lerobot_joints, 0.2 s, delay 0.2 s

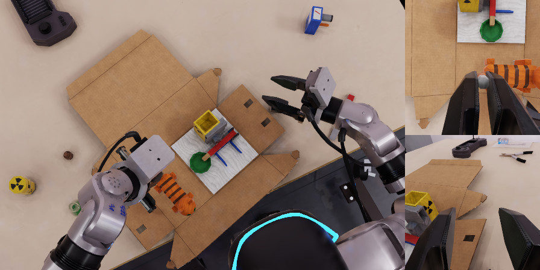R joints -6 -52 -4 -10 54 18 32, 316 -166 105, 74 65 -19, 63 -76 -17, 42. L joints -83 77 -52 -25 -62 65 -40, 257 97 133, 15 -46 -87, -95 -30 -1, 10. Camera 123 67 918, 20 -9 -98, -41 -91 0
{"right_j1.pos": -5.9, "right_j2.pos": -51.5, "right_j3.pos": -4.3, "right_j4.pos": -9.8, "right_j5.pos": 54.5, "right_j6.pos": 17.6, "right_j7.pos": 32.2, "right_grip.pos": 51, "left_j1.pos": -83.3, "left_j2.pos": 77.3, "left_j3.pos": -52.0, "left_j4.pos": -25.0, "left_j5.pos": -62.1, "left_j6.pos": 64.8, "left_j7.pos": -40.0, "left_grip.pos": 12}

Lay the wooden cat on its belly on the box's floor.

{"right_j1.pos": -6.2, "right_j2.pos": -50.7, "right_j3.pos": -7.4, "right_j4.pos": -14.5, "right_j5.pos": 58.9, "right_j6.pos": 27.5, "right_j7.pos": 9.6, "right_grip.pos": 61, "left_j1.pos": -79.6, "left_j2.pos": 76.7, "left_j3.pos": -53.6, "left_j4.pos": -25.3, "left_j5.pos": -60.9, "left_j6.pos": 62.1, "left_j7.pos": -36.7, "left_grip.pos": 0}
